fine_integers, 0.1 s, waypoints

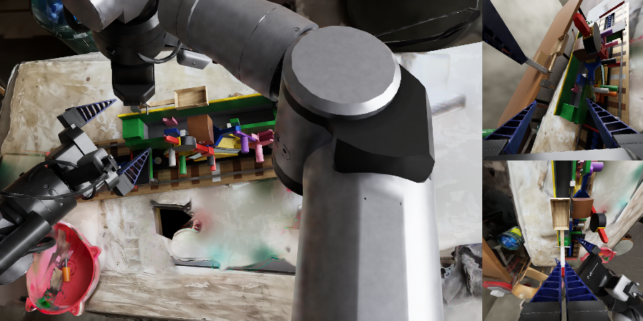R 425 77 235, -2 27 -96, -99 -13 -1, 8. L 401 122 145, 74 -53 -41, -65 -40 -64, 102. Camera 142 -205 855, 26 17 -95, 3 -99 -17
42539,7706,23507,-22080,19361,2947,777,40077,12234,14466,-19572,16608,-16510,10219

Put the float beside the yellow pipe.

42497,7647,23278,-22105,19386,2912,0,40046,12220,14495,-19570,16614,-16499,10337
